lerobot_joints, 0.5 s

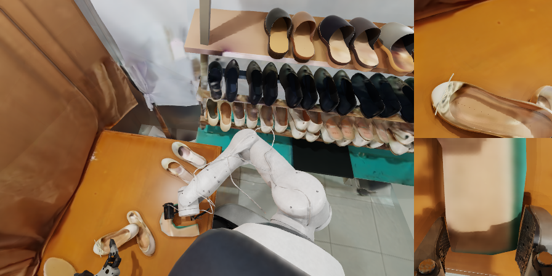R joints -32 -55 2 -107 -34 35 79, 278 -86 13, 2 3 -100, 67 -74 0, 56. L joints 103 -80 -90 -123 77 -3 -25, 455 237 210, 96 -16 -24, -16 -99 2, 120. Camera 186 -81 953, 22 -35 -91, -84 -54 0
{"right_j1.pos": -32.0, "right_j2.pos": -55.3, "right_j3.pos": 1.6, "right_j4.pos": -107.5, "right_j5.pos": -33.5, "right_j6.pos": 34.6, "right_j7.pos": 78.5, "right_grip.pos": 47, "left_j1.pos": 103.0, "left_j2.pos": -79.6, "left_j3.pos": -89.9, "left_j4.pos": -123.2, "left_j5.pos": 77.2, "left_j6.pos": -3.2, "left_j7.pos": -25.3, "left_grip.pos": 100}

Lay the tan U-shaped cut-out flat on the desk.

{"right_j1.pos": -31.9, "right_j2.pos": -55.3, "right_j3.pos": 1.5, "right_j4.pos": -107.3, "right_j5.pos": -33.5, "right_j6.pos": 34.6, "right_j7.pos": 78.4, "right_grip.pos": 60, "left_j1.pos": 103.0, "left_j2.pos": -79.6, "left_j3.pos": -89.9, "left_j4.pos": -123.2, "left_j5.pos": 77.2, "left_j6.pos": -3.2, "left_j7.pos": -25.3, "left_grip.pos": 100}
